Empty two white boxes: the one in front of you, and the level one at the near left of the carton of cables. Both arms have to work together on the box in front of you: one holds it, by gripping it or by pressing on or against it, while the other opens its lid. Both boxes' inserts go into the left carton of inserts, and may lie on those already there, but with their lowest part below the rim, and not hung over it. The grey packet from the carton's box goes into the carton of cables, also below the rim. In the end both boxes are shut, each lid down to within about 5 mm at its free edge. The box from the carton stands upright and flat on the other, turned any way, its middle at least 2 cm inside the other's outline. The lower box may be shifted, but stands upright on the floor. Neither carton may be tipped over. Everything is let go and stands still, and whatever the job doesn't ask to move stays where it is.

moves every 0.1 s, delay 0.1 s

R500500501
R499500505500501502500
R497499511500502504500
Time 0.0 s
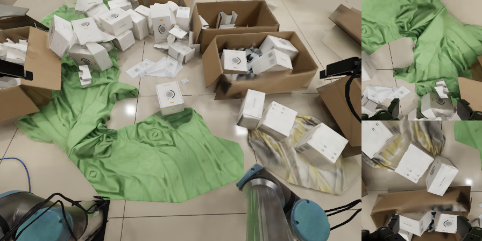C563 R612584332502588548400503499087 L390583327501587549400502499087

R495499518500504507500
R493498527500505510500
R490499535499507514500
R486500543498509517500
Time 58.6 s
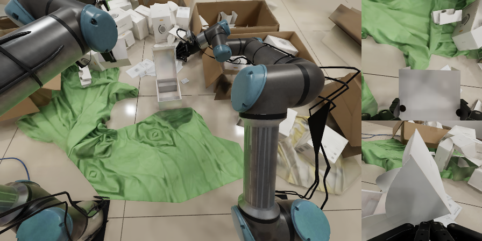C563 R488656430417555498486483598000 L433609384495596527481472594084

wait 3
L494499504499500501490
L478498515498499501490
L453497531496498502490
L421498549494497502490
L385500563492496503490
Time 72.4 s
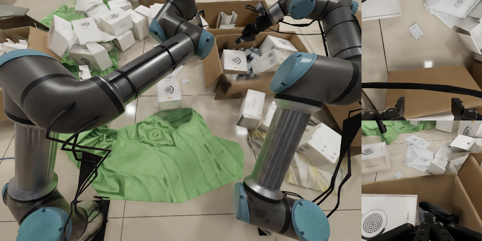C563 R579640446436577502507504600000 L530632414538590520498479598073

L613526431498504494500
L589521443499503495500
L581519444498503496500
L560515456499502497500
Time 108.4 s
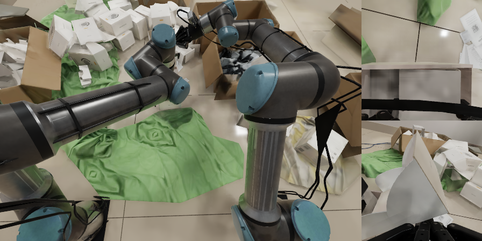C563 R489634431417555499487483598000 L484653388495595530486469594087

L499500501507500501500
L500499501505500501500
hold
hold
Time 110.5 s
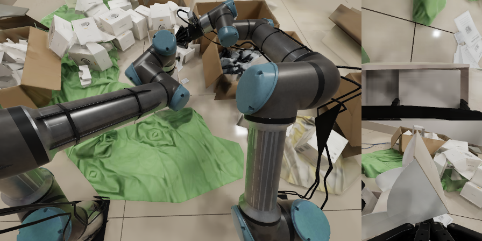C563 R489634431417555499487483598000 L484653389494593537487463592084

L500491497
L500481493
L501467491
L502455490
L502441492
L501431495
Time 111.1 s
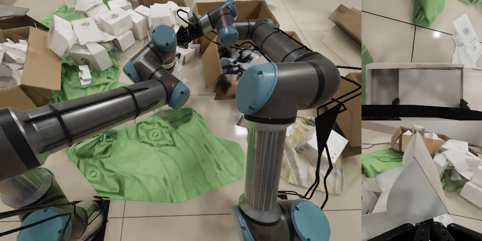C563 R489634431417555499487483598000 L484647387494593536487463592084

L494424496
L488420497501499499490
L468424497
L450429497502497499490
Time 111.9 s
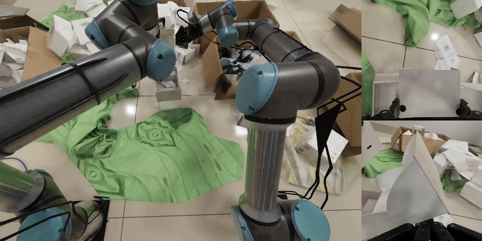C563 R489634431417555499487483598000 L471615386493593537484462591084

L431450496501497500490
L444459497
L460471497
L477482498
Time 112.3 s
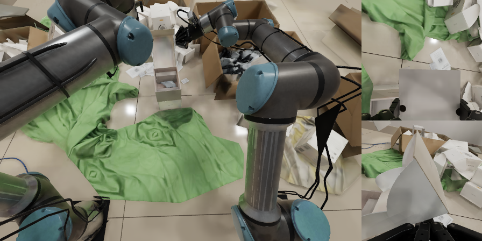C563 R489634431417555499487483598000 L456605385492593537482462591084

L488490498
L495494499
L497496499
L499496499
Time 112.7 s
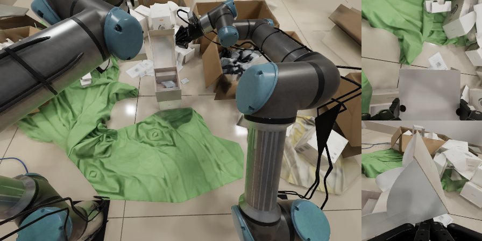C563 R489634431417555499487483598000 L452602385492593537482462591084

L499497499
L499497499
L500497500
L500497500
L500497500
L500498500
L499498499
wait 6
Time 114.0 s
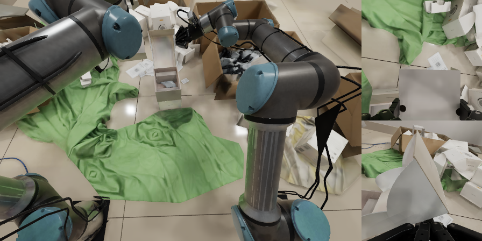C563 R489634431417555499487483598000 L452601385492592537482462591084

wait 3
L497500505
L487499517499499500490
L471499535
L449498556498498499490
L423500576498497499490
L393501593497496499490
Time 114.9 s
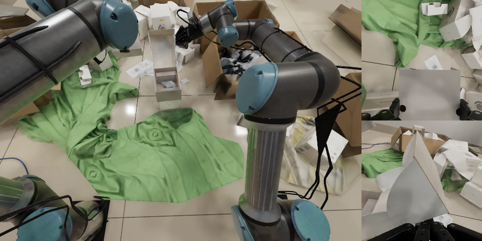C563 R489634431417555499487483598000 L445601392492593537481462591084

L409502576498497499490
L383505583498497499490
L410506559
L378510567499497499490
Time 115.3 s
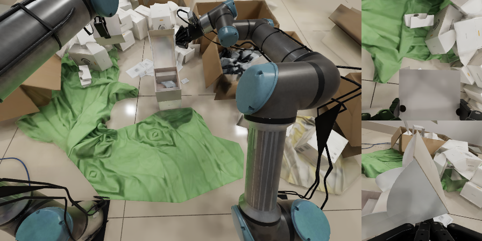C563 R489634431417555499487483598000 L422601411492593535478464591084

L405509549
L366513556500497500490
L395511541
L354517544500497500490
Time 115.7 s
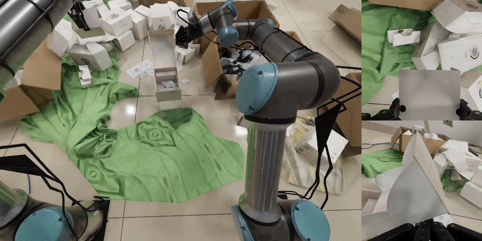C563 R489634431417555499487483598000 L396603425491594534476465590084

L386514532
L346520530501497500490
L380517520
L344523514
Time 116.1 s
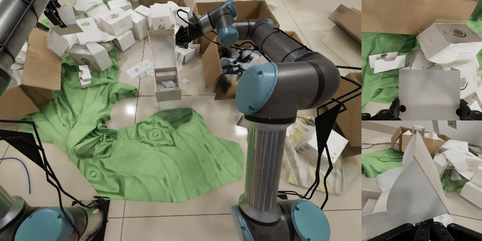C563 R489634431417555499487483598000 L364606434490593535474464590084

L379519507
L348524498502498500490
L383519495
L358524485502498501490
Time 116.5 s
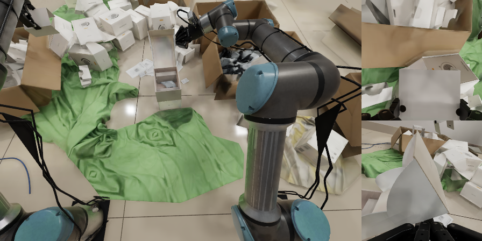C563 R489634431417555499487483598000 L331611436490593535473463589084

L393519487
L375523478502498501490
L372525470502498501490
L398521474
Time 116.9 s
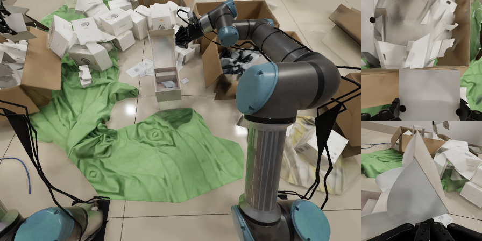C563 R489634431417555499487483598000 L301615433488592537472461588084

L405520472
L428516477501499501490
L450512483
L469508489
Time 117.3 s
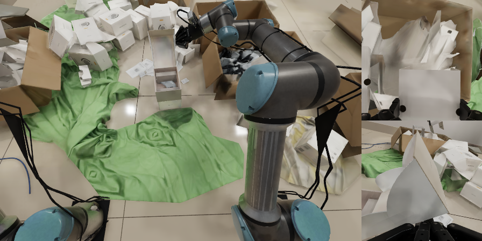C563 R489634431417555499487483598000 L278620426487592538471460587084

L484505494
L492503498
L496503499
L498502500
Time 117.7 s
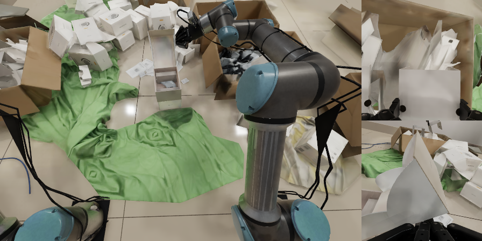C563 R489634431417555499487483598000 L272621424487591538471460587084

L499502500
L500502501
L500502501
L500502501
L500502501
L500502501
L500502501
L500502500
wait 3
L500507500
L500513500
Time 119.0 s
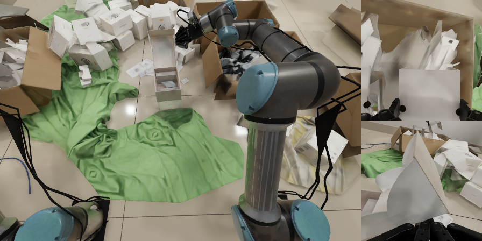C563 R489634431417555499487483598000 L272621424487591538471460587084

L500518500
L500520500
L500520500
L500515500501500500514
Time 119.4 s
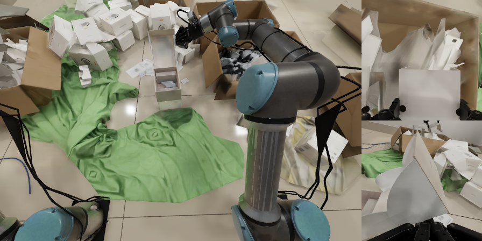C563 R489634431417555499487483598000 L272626424487592538471460587084

L500509500
L508485490501501500500
L515462480501503500500
L530447469501507500500
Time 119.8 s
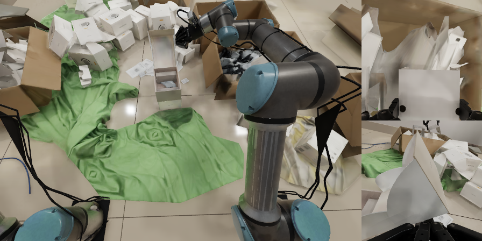C563 R489634431417555499487483598000 L272628424487591538471460587086

L542440462501510500500
L552438458502513500500
L544452467501511500500
L546453466502512500500
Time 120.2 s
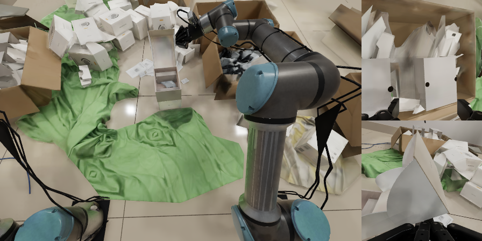C563 R489634431417555499487483598000 L281615416490591540477459588087

L549452465502512500500
L554448461502514500500
L559443458502515500500
L546456467502512500500
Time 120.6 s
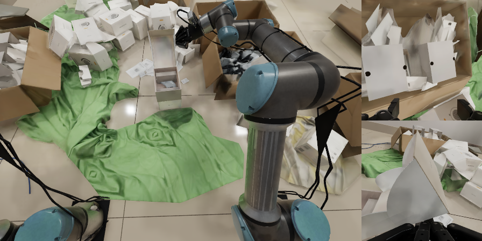C563 R489634431417555499487483598000 L292604407494591542486458590087

L548455466502512500500
L549453465502512500460
L554448461502514500460
L544458468501511500460
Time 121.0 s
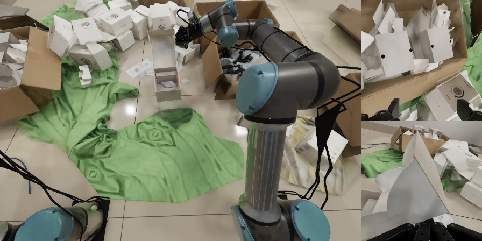C563 R489634431417555499487483598000 L304593399499590544495456590087

L531470477501508500490
L518482486501505500460
L510491493500502500460
L505495497500501500460
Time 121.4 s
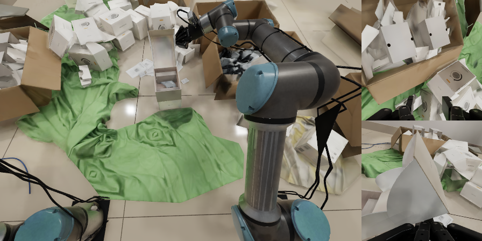C563 R489634431417555499487483598000 L312585393502590544502456590047

L503497498500501500460
L502497499500500500467
L502497499500500500482
L501497500500500500492
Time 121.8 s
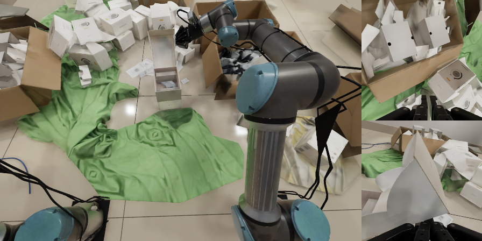C563 R489634431417555499487483598000 L313584392503590544503456590008

L501498500500500500493
L501497500
L501498500
L501498500
L501498500
L501498500
L501498500
L501498500
L501498500
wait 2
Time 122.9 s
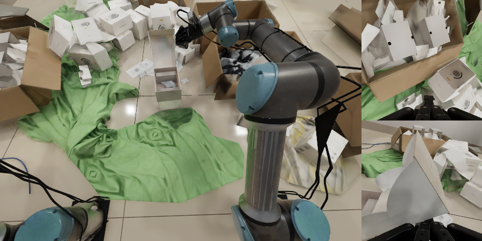C563 R489634431417555499487483598000 L313584392503590544503456590000

hold
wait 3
L505503504
L521509514500502500500
L547518528500505500500
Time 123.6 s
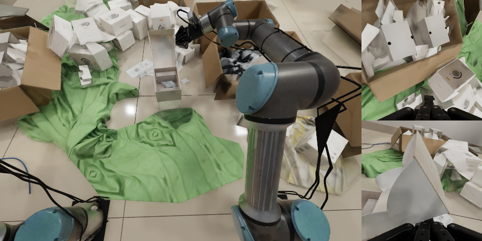C563 R489634431417555499487483598000 L314584392503590544503456590000

L580531543500508500500
L615543555501511501500
L599537546501509501500
L625545548501511501500
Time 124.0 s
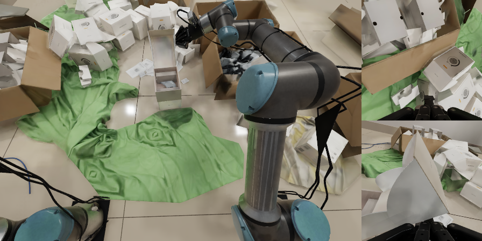C563 R489634431417555499487483598000 L330590402505590544508455589000

L595534533500509500500
L626543534500511500500
L598534524500509500500
L634545523501512500500
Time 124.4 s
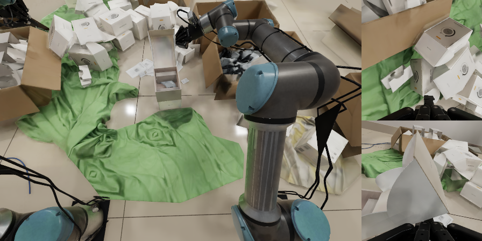C563 R489634431417555499487483598000 L357599412508589544516455588000

L605535515501509500500
L641546510501512500500
L609536505501509500500
L643546496502512500500
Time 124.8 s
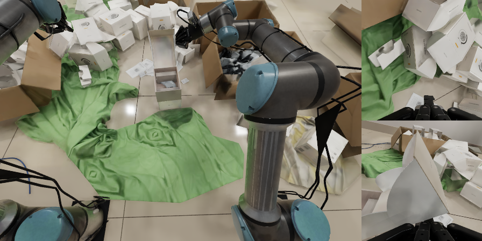C563 R489634431417555499487483598000 L386608417512589544523454586000

L610536494501509500500
L639545481502512500500
L606535482501509500500
L631543469502512500500
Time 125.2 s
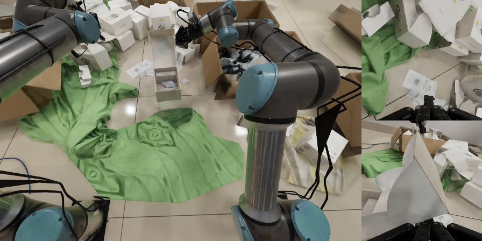C563 R489634431417555499487483598000 L416618416516588544531453583000

L600533473501509500500
L619540460502511499500
L629543447502513499500
L604535455502510499500
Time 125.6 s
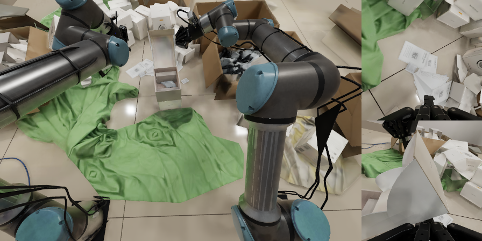C563 R489634431417555499487483598000 L444627409520588544538452579000

L605536446502511498500
L596534444501510498500
L586531445501509498500
L568525454501508499500
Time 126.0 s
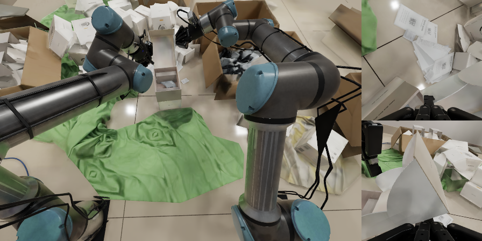C563 R489634431417555499487483598000 L470635397525587543544450575000

L545517468501505499500
L526511480500503500500
L513506489
L506504494
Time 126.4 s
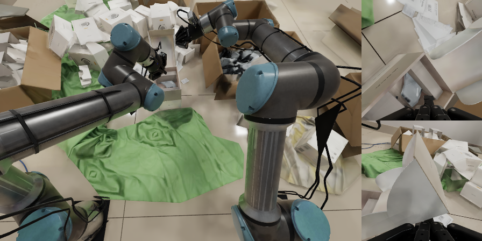C563 R489634431417555499487483598000 L483640388528586542547449572000

L502502497
L501502498
hold
hold
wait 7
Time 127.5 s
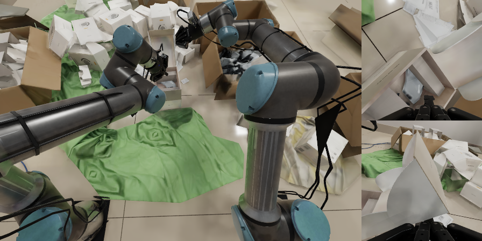C563 R489634431417555499487483598000 L484641387528586542548450572000

hold
L502505503
L503510506
L505515508
L506519510
L507520511
L507521511
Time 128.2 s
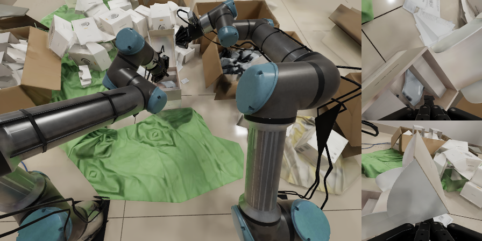C563 R489634431417555499487483598000 L485643388528587542548450572000

L506517510
L506517510
L507518510
L507519510
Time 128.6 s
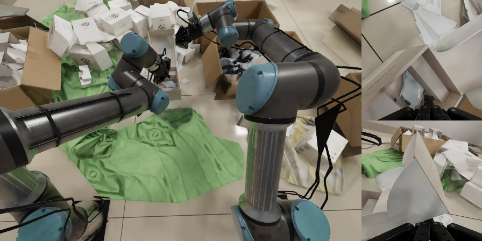C563 R489634431417555499487483598000 L487648391528587542548450572000

L507520511
L507521511
L507521511
L506517510
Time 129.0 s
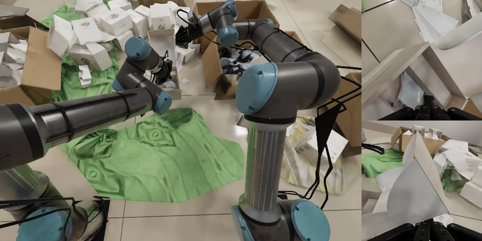C563 R489634431417555499487483598000 L488653393528587542548450572000

L506518510
L506518510
L507519511
L507520511
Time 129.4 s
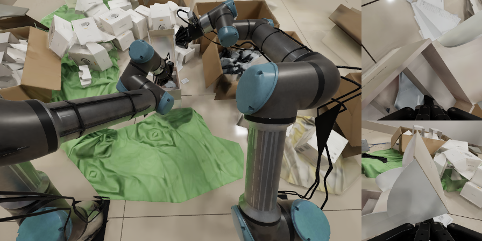C563 R489634431417555499487483598000 L490658395528587542548450572000

L507521511
L507521511
L506518510
L501513506500498504500
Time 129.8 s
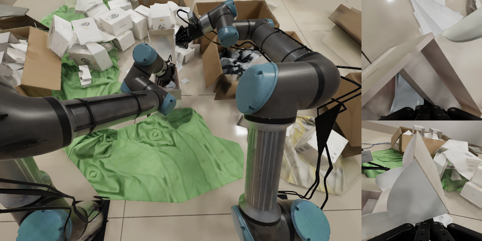C563 R489634431417555499487483598000 L492662397528587542548450572000

L496508502499496508500
L490505498498495512500
L487503496497494514500
L485501494497493516500
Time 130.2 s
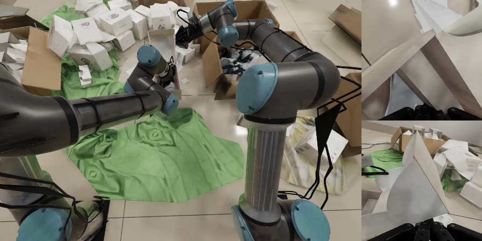C563 R489634431417555499487483598000 L491665398522588542549453574000

L485498495498493516500
L489495496498494512500
L493491497499496508500
L497485499500498505500
